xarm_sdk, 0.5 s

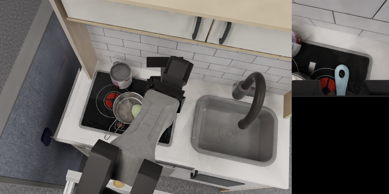R 409 -60 82, 42 13 -90, 23 -97 -3, 18. Camera 156 -70 816, 35 8 -93, 21 -98 0
arm.set_servo_cartesian([409.4, -59.5, 82.4, -178.0, -25.8, 12.2])
arm.set_gripper_position(212)

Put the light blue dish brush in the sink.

arm.set_servo_cartesian([395.9, -100.7, 114.2, -184.4, -28.5, 12.1])
arm.set_gripper_position(0)
